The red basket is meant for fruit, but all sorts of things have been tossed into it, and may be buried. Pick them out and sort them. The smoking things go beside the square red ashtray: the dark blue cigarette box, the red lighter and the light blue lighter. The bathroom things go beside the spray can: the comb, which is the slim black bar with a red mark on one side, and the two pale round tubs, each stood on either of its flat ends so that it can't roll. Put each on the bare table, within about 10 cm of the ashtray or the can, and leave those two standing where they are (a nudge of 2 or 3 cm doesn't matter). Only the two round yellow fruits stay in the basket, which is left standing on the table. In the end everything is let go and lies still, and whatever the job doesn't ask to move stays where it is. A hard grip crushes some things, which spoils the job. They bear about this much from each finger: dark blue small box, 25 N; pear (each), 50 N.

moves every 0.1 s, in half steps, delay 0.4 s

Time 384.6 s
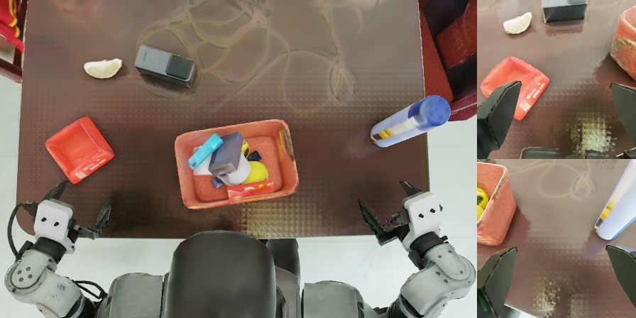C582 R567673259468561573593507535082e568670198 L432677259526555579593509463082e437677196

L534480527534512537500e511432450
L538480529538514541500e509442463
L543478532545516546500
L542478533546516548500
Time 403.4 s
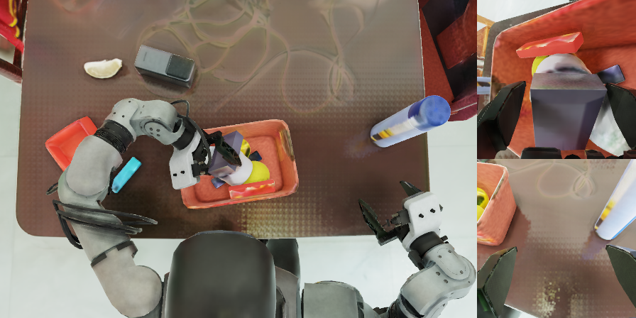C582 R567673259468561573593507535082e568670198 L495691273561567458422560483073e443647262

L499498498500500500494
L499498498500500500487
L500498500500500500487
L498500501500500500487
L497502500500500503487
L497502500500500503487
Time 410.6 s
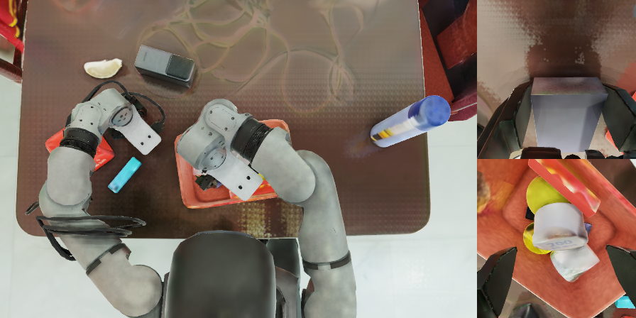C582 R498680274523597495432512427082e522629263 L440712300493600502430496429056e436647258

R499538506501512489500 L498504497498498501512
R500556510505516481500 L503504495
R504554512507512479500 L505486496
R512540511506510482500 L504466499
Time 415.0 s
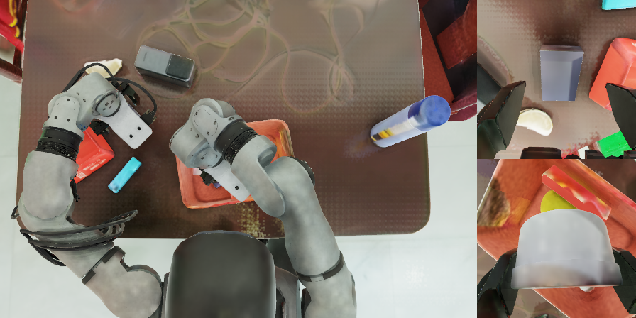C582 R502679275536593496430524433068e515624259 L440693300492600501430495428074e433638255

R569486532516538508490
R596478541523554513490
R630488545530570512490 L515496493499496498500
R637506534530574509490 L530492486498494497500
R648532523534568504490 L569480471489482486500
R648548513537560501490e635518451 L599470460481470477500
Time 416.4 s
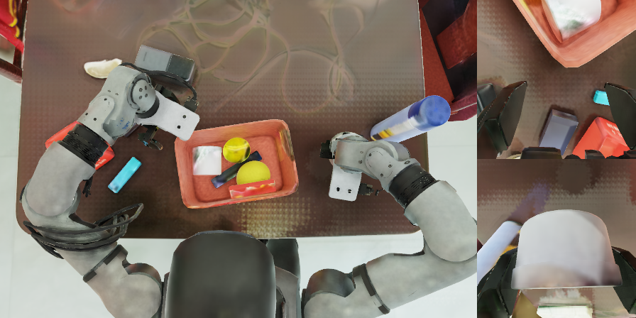C582 R560690281521595523404516523068e570621242 L469683289522595477459487410070e438634258

R494542515536482510490 L555518451445464531500
R488540514523488507490 L544508465457472526500e566500516
R487532516514492504490 L522500483476484514500e539492507
R492528509507496502490e501532514 L506498495489490506500
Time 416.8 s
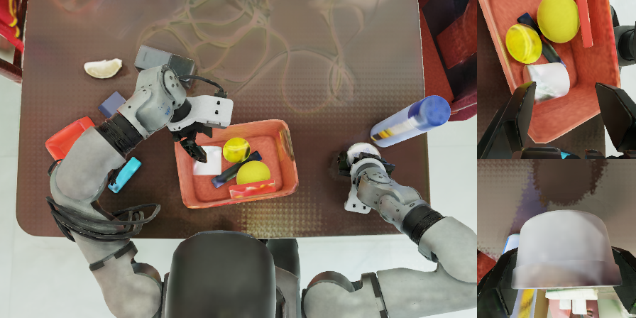C582 R570702279514587547402505521068e577627233 L487682279537579452490451413053e447634264

R492516506e504522502 L494502499496496501500
R488504507
R487502500
R488504497
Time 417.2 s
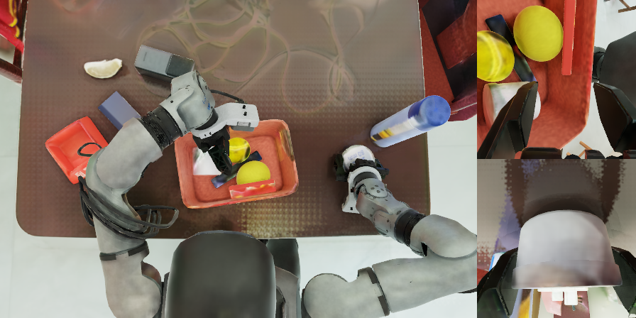C582 R570710280509581558401499516068e577632236 L495683272534572439509433426051e458635267

R488504497
R488504497
R489504496
R492504496
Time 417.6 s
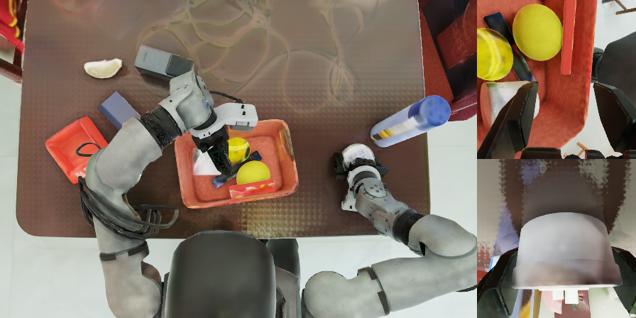C582 R570711281509580559401499516068e577635236 L495683272534571438509432427051e458635267

R493504495
R496502495
R496502495
R498502497
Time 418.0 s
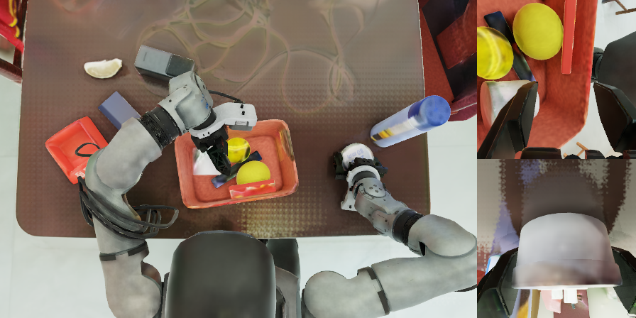C582 R569711282508580560401499515068e577635236 L495683272534571438509432427051e458635267

hold
hold
R500502497500500500515 L503516485497500502494
R502502499500500500515 L506530469492500503494
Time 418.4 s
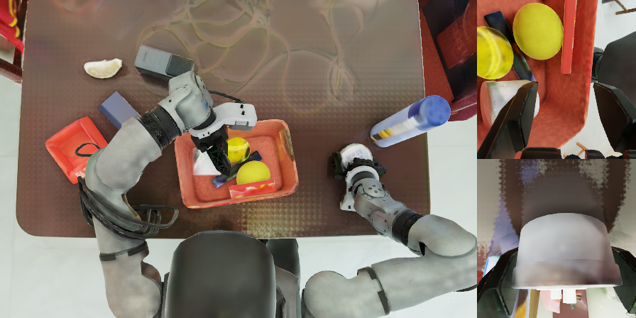C582 R569711282508580560401499515068e577635236 L495683272534571438509432427051e458635267

R502500499500500500512 L511538456490502500487
L515538455490506497487
R502478503 L518534458495506497487
R502456503 L520530464499504498491
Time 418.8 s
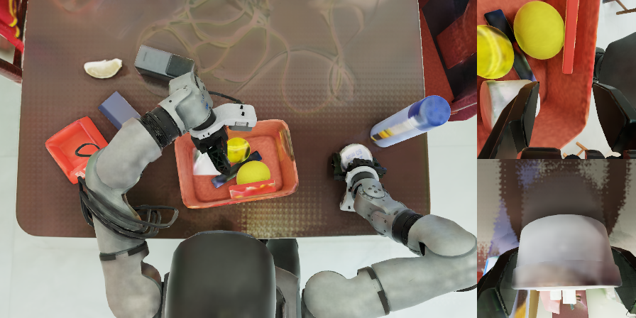C582 R569711281508580559401499515074e577635236 L495685271534571438510432428047e458636267

R500426503 L519524469499502498495
R497412500 L517520474
R492406496 L516516475
R489412493 L514514476
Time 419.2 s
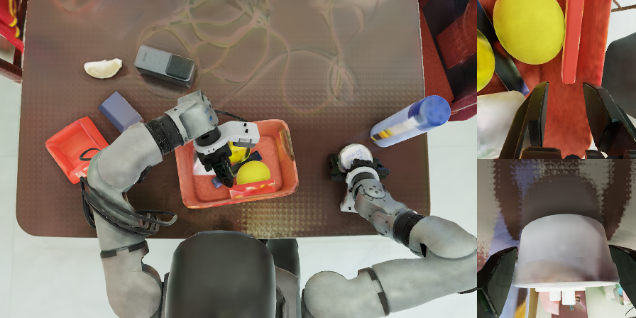C582 R569710281507581559401498514081e577633234 L496692264533568434510428431029e457640267

R490432497 L510508484
R494448502 L507502489
R497468505 L505498493
R499480508 L505498493
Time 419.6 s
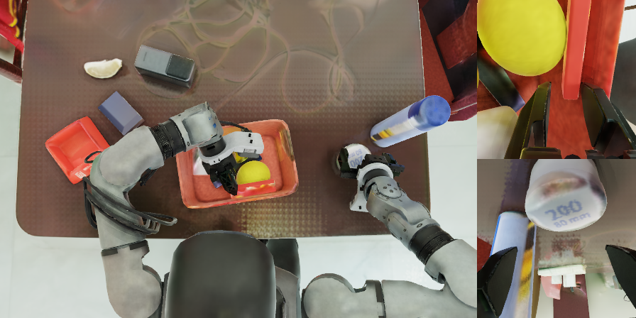C582 R569694281508580560401498515081e578627224 L499696260533568434510428431026e457643267

R500488510 L503498495
R503488510 L503498495
R502490512 L503498495
R502490512 L503498495
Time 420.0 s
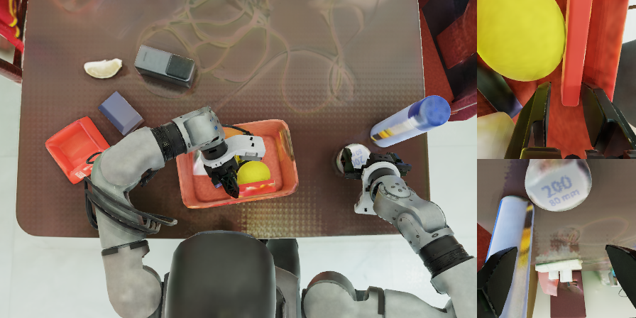C582 R568687280506581558401498513081e578626218 L499697259533568434510428431026e457644267

R502492509 L502500496
R501492507
R501496504
hold
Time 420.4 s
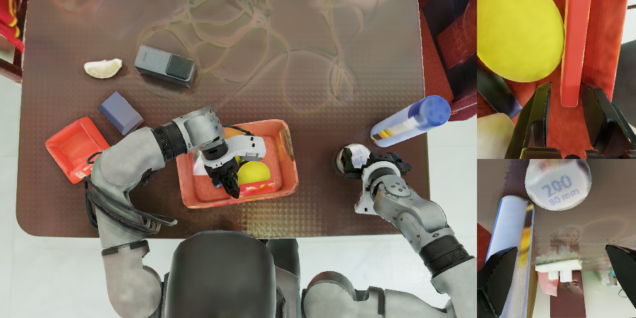C582 R568686281506581558401498513081e578626218 L499697259533568434509428431026e457644267

hold
hold
hold
L500498500500500500474
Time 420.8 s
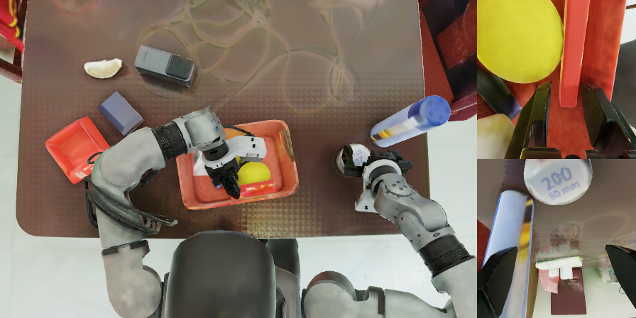C582 R568685282507580559401498514081e578626218 L500697259533567434509428431026e457644267

L500498500500500500475
L500498500503500500487
L500498500503500500488
L501486502500500500488
L501472502
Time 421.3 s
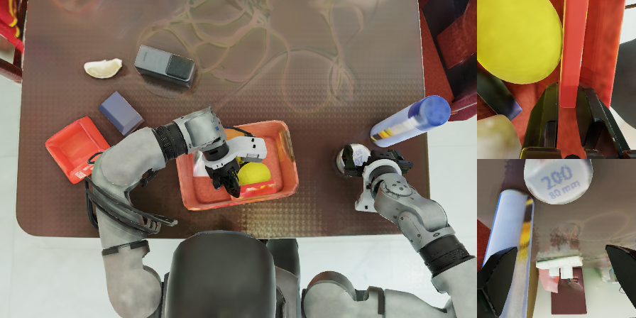C582 R568685282507580559401498514081e578626218 L500697259533567433508428431014e457644267

L501454502
L501444502
L501440502
L501442502
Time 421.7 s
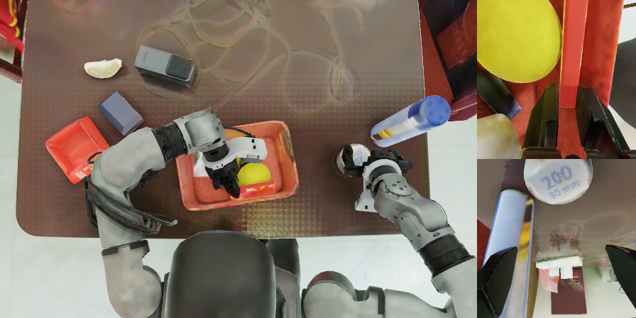C582 R568685282507580559401498514081e578626218 L500696258532567433508428431013e457643267

L500462503
L498482501
L500494503
L501494502
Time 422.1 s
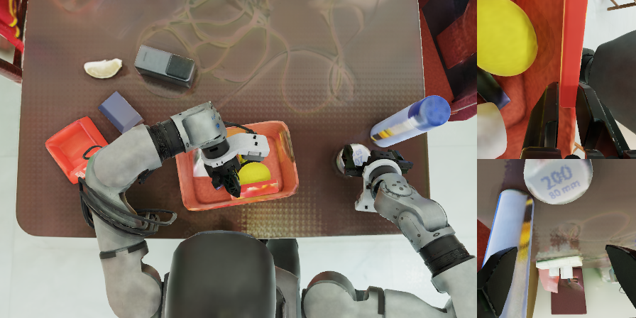C582 R568685282507580559401498514081e578626218 L500688259532567433508428431013e457638267

L502496503
L502496503
L501498504
hold
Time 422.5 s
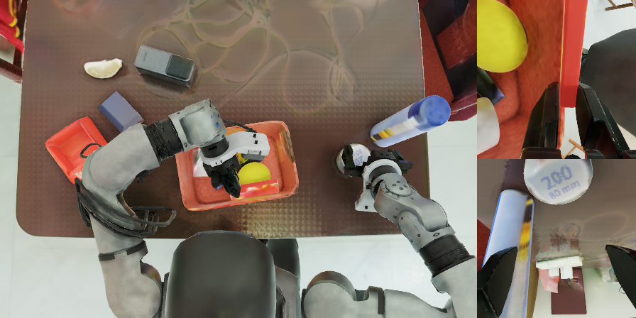C582 R568685282507580559401498514081e578626218 L500683258532567433508427432013e456636267

hold
hold
hold
L479500499506496501490
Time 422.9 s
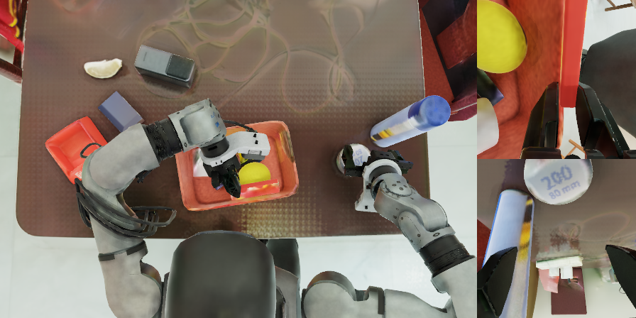C582 R568685282507580559401498514081e578626218 L500683258533567433508427432013e456636267

L456502496511494501490
L420496489517492502490
L398494481521492504490
L381494479524492504490
L379496479525494506490
R473498496495486497500 L373502481525492509490
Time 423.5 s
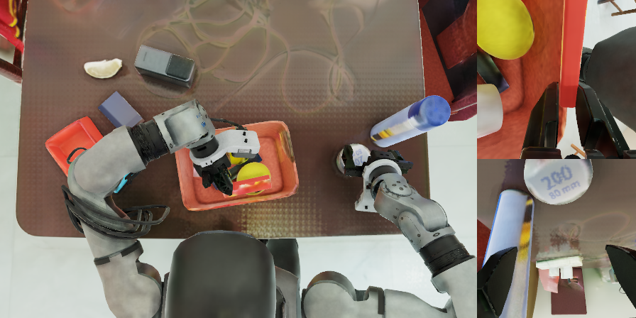C582 R568685282507580559401498514081e578626218 L494683259535570439512431428013e449634264

R448494493488472492500 L367508481524492511490
R400484487476446489500 L363518481524492514490
R368478482466430489500 L357524484525492516490
R350478476464418487500 L349534484526490520490
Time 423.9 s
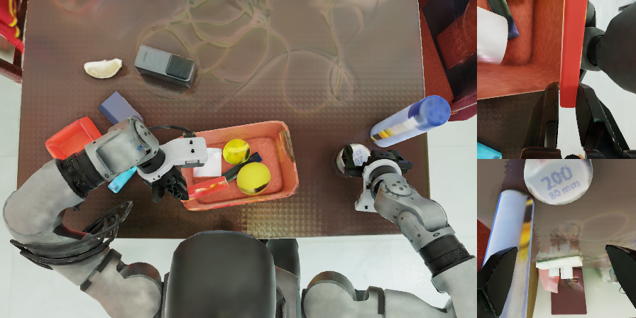C582 R568685282507580559401498514081e578626219 L473680257540579454520443420013e431631249

R351480473470414488500 L345540485526490523490
R354484473482414484500 L352548487524490524490
R356488474492414483500e431494603 L363552489523492523490e512480457
R362496474501414479500e416502597 L375564487522490521490e509474480
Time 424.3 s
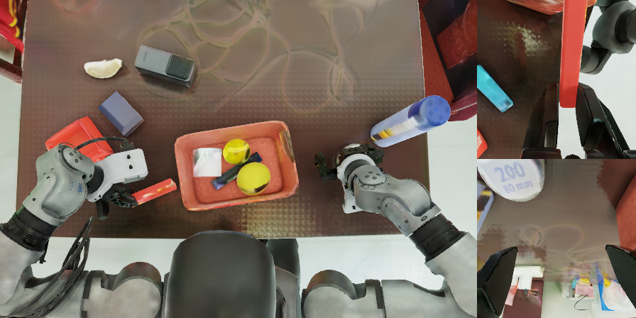C582 R550683281493588547402504478081e576624229 L448682254539588474532460414013e421632226

R366494479509414480500 L385562500528490519490
R372494484515418478500 L415566512531490516490
R382498489517424476500 L431584491518488513490
R405496493514442479500 L465580485508492507490
